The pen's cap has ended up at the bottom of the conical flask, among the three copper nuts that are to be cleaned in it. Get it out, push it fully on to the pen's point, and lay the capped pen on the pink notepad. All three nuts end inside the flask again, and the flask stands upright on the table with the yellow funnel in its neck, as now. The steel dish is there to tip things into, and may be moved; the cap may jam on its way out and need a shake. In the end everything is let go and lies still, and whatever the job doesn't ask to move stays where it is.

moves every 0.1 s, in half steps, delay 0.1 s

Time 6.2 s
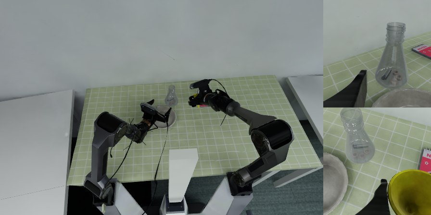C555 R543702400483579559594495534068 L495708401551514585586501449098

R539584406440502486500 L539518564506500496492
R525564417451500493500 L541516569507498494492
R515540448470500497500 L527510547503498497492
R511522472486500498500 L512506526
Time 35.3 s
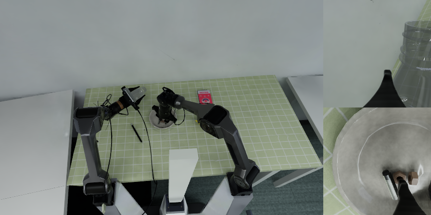C555 R497727385495600505581507442028 L466707424570511570553558438049

R503516503498500499495
R504516502498500499490
R504514502499500497490
R503512503501500498490
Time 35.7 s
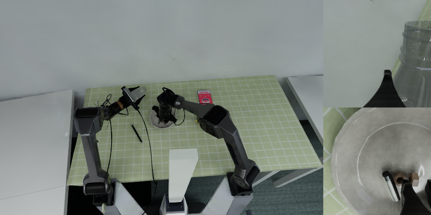C555 R497728385495600505581507442015 L466707424570511570553558438049

R501508503500500500492
R501504503500500500494
R504502502500500500495
R502502501500500500495
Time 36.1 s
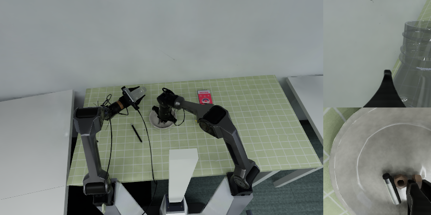C555 R497729385495600505581507442007 L466707424570511570553558438049

R502502501500500500495
R503502499500500500505
hold
hold
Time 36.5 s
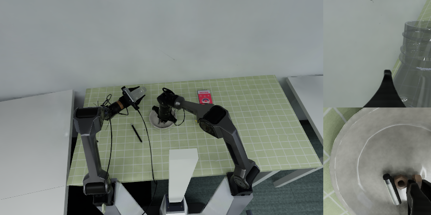C555 R497729386495600505581507442007 L466707424570511570553558438049

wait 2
R503470499
R503438499
R501390498504498502500
R498346499508496506500
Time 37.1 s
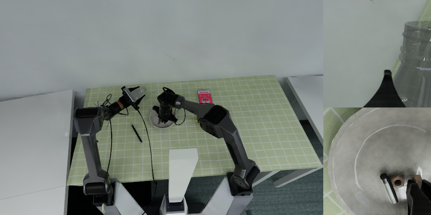C555 R498725385496600504581506442007 L466707424570511570553558438049

R474350523521462512500
R454372543533430515500
R437400559549402514500
R429410568560392514500
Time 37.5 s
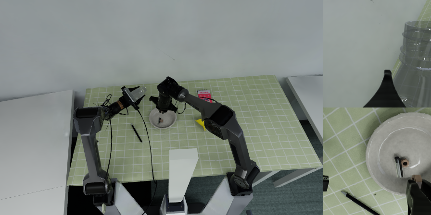C555 R494707389488599512592516463007 L466707424570511570553558438049

R422406574572388511500
R421396576582390509500
R428388570584400504500
R432384566586408500500
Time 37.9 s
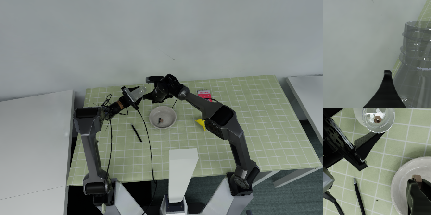C555 R483698400469590531593521530007 L466707424570511570553558438049

R444408555571432500500
R452432551555452501500
R460470543533474504500
R463500538520488505500
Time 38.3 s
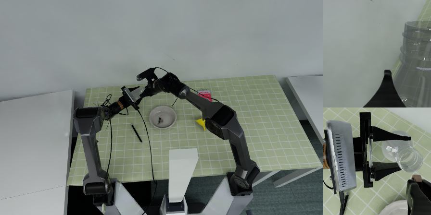C555 R475689409456577545574503567007 L466707424570511570553558438049

R471504524509496504500
R479490512506498507500
R484472506506498507500
R487466505507500508500
